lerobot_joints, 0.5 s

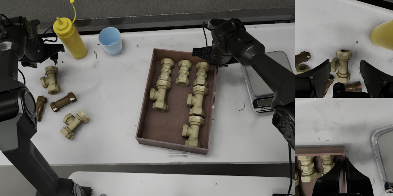R joints 25 117 -92 -8 59 39, 413 -122 75, 17 -2 -98, -15 -99 0, 4. L joints 18 118 -93 3 62 -1, 420 434 90, 11 14 -98, 28 -95 -10, 58. Camera 4 1 845, 35 11 -93, 4 -99 -11
{"right_j1.pos": 25.2, "right_j2.pos": 117.4, "right_j3.pos": -92.2, "right_j4.pos": -8.2, "right_j5.pos": 58.9, "right_j6.pos": 39.5, "right_grip.pos": 4, "left_j1.pos": 17.5, "left_j2.pos": 118.0, "left_j3.pos": -93.5, "left_j4.pos": 3.5, "left_j5.pos": 61.8, "left_j6.pos": -1.4, "left_grip.pos": 58}

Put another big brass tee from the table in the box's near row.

{"right_j1.pos": 25.2, "right_j2.pos": 117.4, "right_j3.pos": -92.2, "right_j4.pos": -8.2, "right_j5.pos": 58.9, "right_j6.pos": 39.5, "right_grip.pos": 0, "left_j1.pos": 18.2, "left_j2.pos": 126.1, "left_j3.pos": -92.9, "left_j4.pos": 3.4, "left_j5.pos": 56.5, "left_j6.pos": -1.2, "left_grip.pos": 64}
